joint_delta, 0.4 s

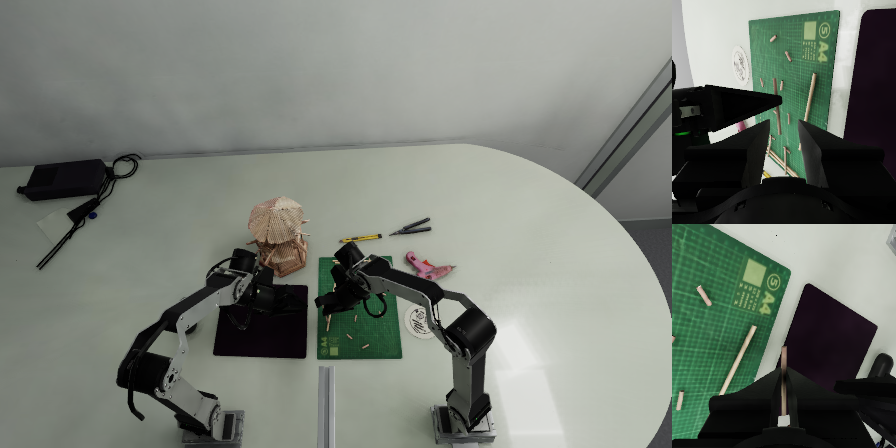R joints 37 108 65 -28 -32 21, 254 19 78, -11 58 -81, -32 75 58, 3. L joints -14 94 47 -26 50 -22, 257 82 109, -1 -80 -61, 1 61 -80, 26. Camera -106 -19 1015, 56 0 -83, -2 -100 -2

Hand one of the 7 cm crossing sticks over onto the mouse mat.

R529441393654493702497 L471513493552492459501
